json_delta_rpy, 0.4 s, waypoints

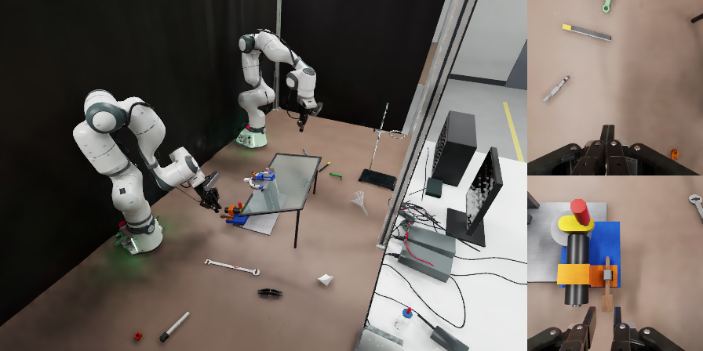R 222 -254 105, 52 7 -85, 14 -99 1, 22. L 381 401 281, -5 1 -100, 4 -100 -1, 1. Camera 954 -1103 1122, -39 70 -60, 88 48 0

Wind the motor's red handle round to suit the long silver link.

{"right": {"position": {"x": 65.4, "y": 36.5, "z": 119.9}, "rotation": {"roll": 0.1, "pitch": 4.8, "yaw": 0.9}, "grip": 0.41}, "left": {"position": {"x": 0.1, "y": 0.1, "z": 0.1}}}
